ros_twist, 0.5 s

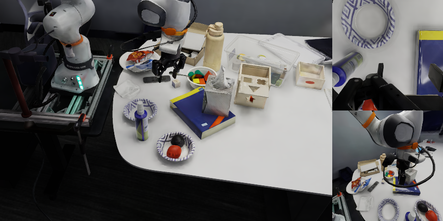R 408 -141 216, -13 -1 -99, 80 59 -11, 68. Camera 505 -1120 969, -7 72 -69, 99 10 0

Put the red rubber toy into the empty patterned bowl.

twist: {linear: {x: 0.025, y: -0.114, z: -0.043}, angular: {x: -0.03, y: -0.08, z: -0.47}}
gripper: {position: 0.068}
